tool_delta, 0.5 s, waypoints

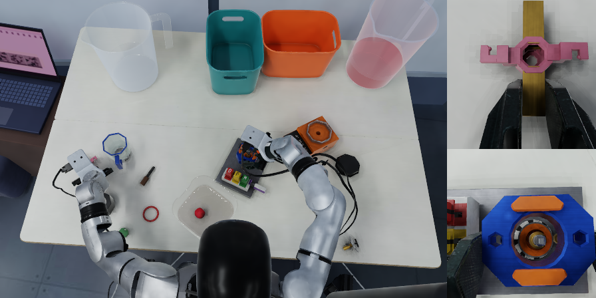R 88 919 397, -52 81 26, 44 0 90, 72. L -384 974 359, -39 77 51, 79 0 62, 15. Camera 990, 1 91 41, 100 -1 0

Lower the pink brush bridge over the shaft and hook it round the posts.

R494501505500500500484 L497500500499498500485
